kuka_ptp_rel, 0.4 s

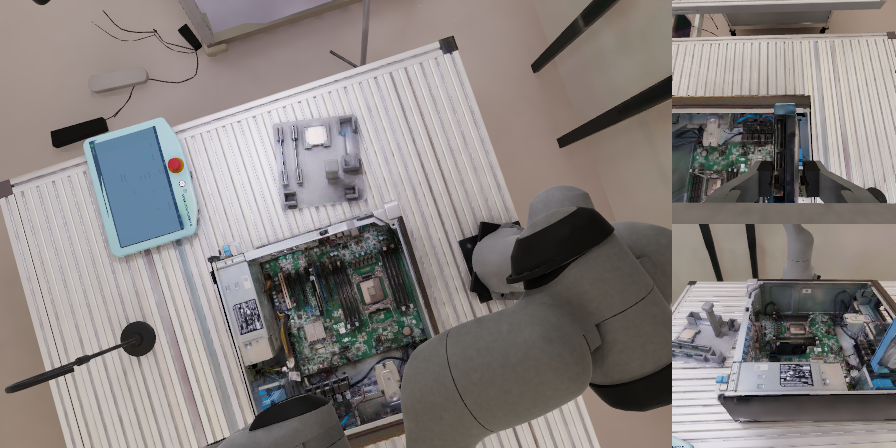R joints 18 9 21 -115 8 125 -37, 444 386 316, -8 15 -98, 89 45 0, 25. Camera 390 69 1169, 1 -8 -100, -99 -17 0

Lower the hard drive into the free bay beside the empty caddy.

PTP_REL {A1 -0.27, A2 0.13, A3 0.05, A4 -1.12, A5 0.53, A6 1.52, A7 -0.74}
GRIP(0.0)
